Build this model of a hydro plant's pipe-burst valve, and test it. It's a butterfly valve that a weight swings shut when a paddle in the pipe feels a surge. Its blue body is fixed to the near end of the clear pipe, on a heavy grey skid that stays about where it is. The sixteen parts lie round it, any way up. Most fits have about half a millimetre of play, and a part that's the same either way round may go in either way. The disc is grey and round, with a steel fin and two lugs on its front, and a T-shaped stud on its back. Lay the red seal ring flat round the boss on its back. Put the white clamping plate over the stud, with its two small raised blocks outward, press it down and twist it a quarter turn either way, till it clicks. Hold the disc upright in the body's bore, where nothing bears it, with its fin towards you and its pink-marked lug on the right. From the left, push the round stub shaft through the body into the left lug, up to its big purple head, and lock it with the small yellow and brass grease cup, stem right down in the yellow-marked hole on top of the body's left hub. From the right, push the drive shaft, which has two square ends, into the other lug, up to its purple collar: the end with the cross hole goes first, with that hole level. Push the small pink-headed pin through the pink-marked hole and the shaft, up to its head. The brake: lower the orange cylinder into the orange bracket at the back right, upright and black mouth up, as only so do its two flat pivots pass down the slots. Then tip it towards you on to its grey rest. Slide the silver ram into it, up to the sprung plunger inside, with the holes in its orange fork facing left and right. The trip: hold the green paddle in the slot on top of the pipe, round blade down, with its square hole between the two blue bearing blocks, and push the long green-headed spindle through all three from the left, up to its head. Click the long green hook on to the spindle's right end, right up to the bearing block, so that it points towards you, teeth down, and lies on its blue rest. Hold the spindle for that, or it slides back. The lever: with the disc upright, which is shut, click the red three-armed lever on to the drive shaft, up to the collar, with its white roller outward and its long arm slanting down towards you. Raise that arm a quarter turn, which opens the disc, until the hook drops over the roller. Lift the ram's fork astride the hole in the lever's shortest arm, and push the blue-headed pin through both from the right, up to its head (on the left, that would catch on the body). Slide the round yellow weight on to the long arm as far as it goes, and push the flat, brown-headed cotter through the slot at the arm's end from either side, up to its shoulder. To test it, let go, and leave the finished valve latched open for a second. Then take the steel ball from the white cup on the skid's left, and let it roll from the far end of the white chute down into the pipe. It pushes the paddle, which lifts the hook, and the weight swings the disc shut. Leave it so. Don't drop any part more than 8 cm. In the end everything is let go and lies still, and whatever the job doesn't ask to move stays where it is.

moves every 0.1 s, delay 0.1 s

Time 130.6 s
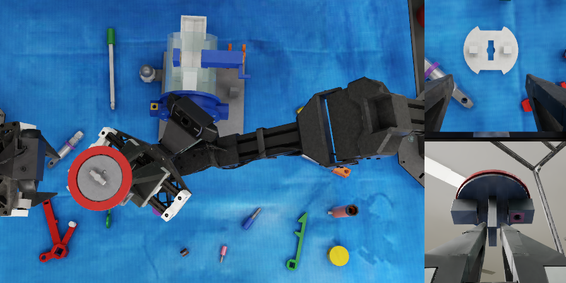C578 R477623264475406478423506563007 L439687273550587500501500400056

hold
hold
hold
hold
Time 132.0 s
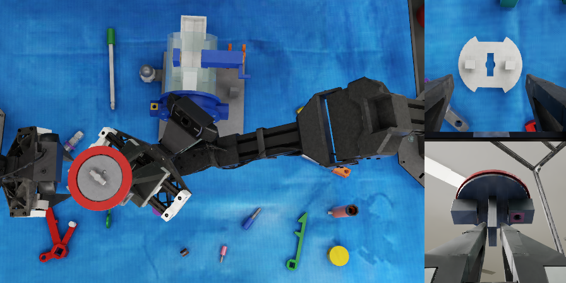C578 R477623264475406478423506563007 L443695273550587500502499400056

L504507500
L505507500
L505506500
L505505499
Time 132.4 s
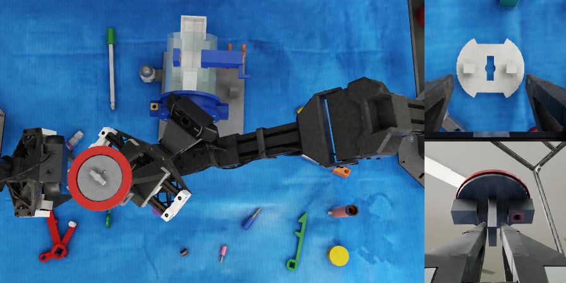C578 R477623264475406478423506563007 L444698273549587500501499400056

L505504499
L505502499
L504500499
L502500500
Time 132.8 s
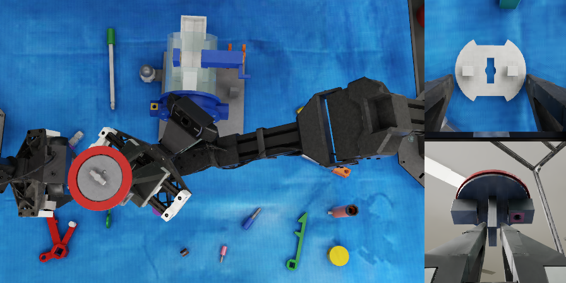C578 R477623264475406478423506563007 L445699273550587500500500400056

L502500499
L502500500500499500460
L502499500499499500460
L500500500500499500460
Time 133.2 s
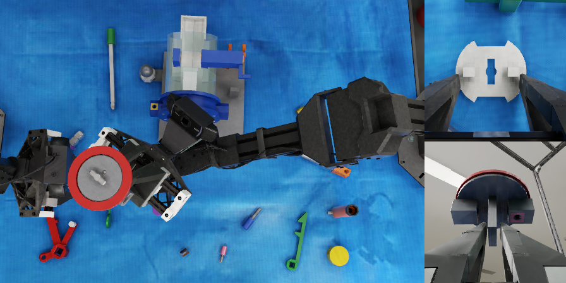C578 R477623264475406478423506563007 L446699273550587500500500400045

L500500500500499500460
L500500500500499500460
hold
hold
